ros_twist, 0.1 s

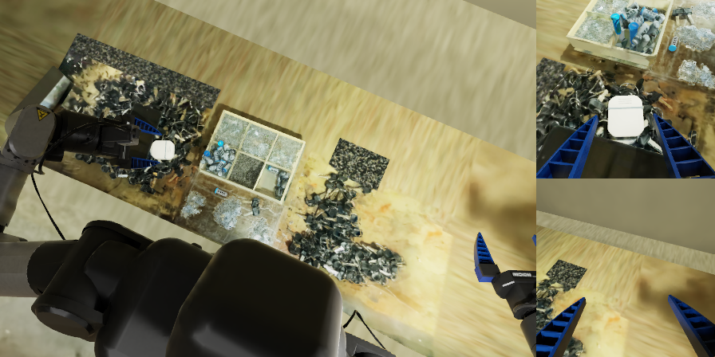R 336 -421 246, 75 29 -59, 37 -93 1, 102. L 241 356 57, 29 -65 -70, -92 -39 -1, 68. Camera 137 -3 1020, 15 7 -99, 41 -91 0

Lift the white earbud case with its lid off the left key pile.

right_twist: {linear: {x: 0.000, y: 0.000, z: 0.000}, angular: {x: 0.00, y: 0.00, z: 0.00}}
right_gripper: {position: 0.102}
left_twist: {linear: {x: 0.007, y: 0.002, z: -0.037}, angular: {x: 0.00, y: 0.00, z: 0.00}}
left_gripper: {position: 0.068}
